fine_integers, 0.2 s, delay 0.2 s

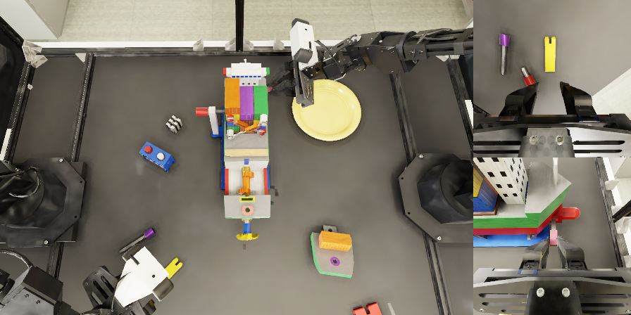R 260 -75 76, -1 77 -64, 100 0 -1, 13. L -195 200 63, 13 -12 -98, -70 -71 0, 38. Camera -119 9 684, 32 0 -95, -1 -100 -1
25980,-7514,7647,-16972,-16888,-7918,1310,-19504,20007,6328,28339,-11655,2514,3791

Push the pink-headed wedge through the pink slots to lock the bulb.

25982,-6898,7710,-17000,-16854,-7903,0,-19506,20001,6336,28356,-11661,2510,3810
